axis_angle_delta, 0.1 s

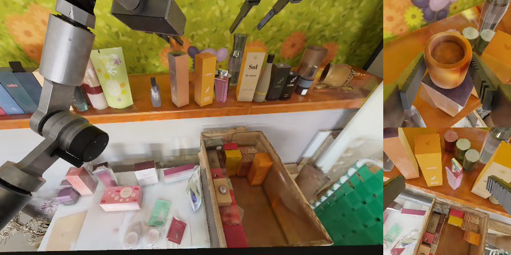R 607 -145 639, 62 25 -74, 37 -93 0, 75. L 716 45 579, 71 -37 -59, -46 -89 0, 36. Base. Head 0 41. Camera 143 -1 724, 75 -1 -67, -2 -100 0

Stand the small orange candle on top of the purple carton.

right position: 0.0 0.0 0.0; gripper: 7.4
left position: 0.0 -0.1 -0.2; gripper: 0.0
head: 0.0 -0.1
